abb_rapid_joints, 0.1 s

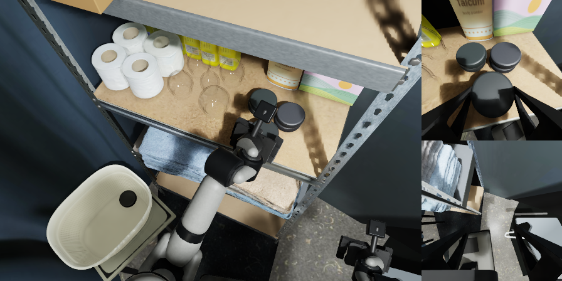R joints 44 17 16 -138 11 58 -3, 359 -287 -219, 56 -7 -83, -13 -99 0, 89. L joints -4 10 -20 -132 17 76 6, 562 31 44, 71 -33 -62, -43 -90 -2, 78. Torso joints 706. Base. Camera 169 67 743, 45 13 -88, 14 -99 -7
T_ROB_R: MoveAbsJ [43.6,16.6,15.9,-137.5,10.6,58.4,-3.4], vmax, fine, tool0;
T_ROB_R: g_MoveTo 89.3;
T_ROB_L: MoveAbsJ [-3.7,10.2,-19.5,-131.9,16.9,76.2,6.3], vmax, fine, tool0;
T_ROB_L: g_MoveTo 77.9;
Set_torso [705.8];
Set_base [0.0,0.0,0.0];

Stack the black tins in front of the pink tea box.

T_ROB_R: g_MoveTo 89.1;
T_ROB_L: MoveAbsJ [-1.9,2.9,-20.0,-133.3,10.3,81.7,7.7], vmax, fine, tool0;
T_ROB_L: g_MoveTo 75.1;
Set_base [-0.1,0.2,0.0];
